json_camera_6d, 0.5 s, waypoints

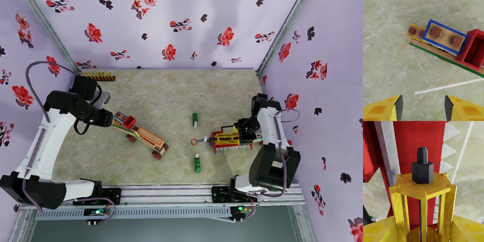R 258 75 872, -23 50 84, 15 87 -47, 43. L -317 -4 774, 4 21 98, 98 17 -8, 40. Camera 912, 2 -48 -88
{"right": {"position": [0.258, 0.075, 0.872], "rotation": [0.963, -0.016, 0.270, 0.148, 0.868, -0.473], "gripper": 0.043}, "left": {"position": [-0.317, -0.004, 0.774], "rotation": [0.182, -0.963, 0.196, 0.982, 0.170, -0.077], "gripper": 0.040}}

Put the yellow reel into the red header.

{"right": {"position": [0.262, 0.078, 0.872], "rotation": [0.964, 0.007, 0.266, 0.124, 0.873, -0.471], "gripper": 0.000}, "left": {"position": [-0.316, -0.004, 0.774], "rotation": [0.185, -0.963, 0.195, 0.982, 0.174, -0.072], "gripper": 0.040}}
